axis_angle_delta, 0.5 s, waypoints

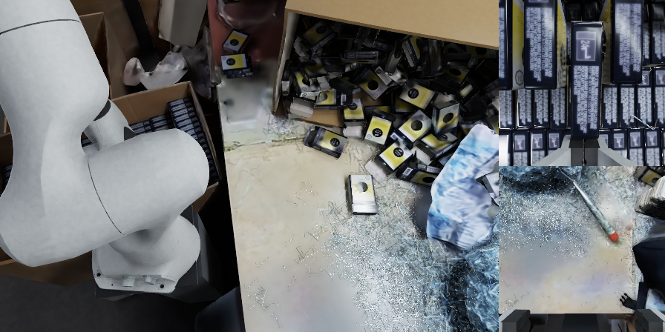R 322 -186 292, -4 -1 -100, 1 -100 1, 78. L -100 433 -114, 0 -1 -100, 21 -98 1, 1. Camera 153 12 749, 6 41 -91, 99 -14 0

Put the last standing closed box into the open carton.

left position: 2.3 0.5 0.0; rotation: 0.29 -0.59 -0.75 0.2; gripper: 0.3
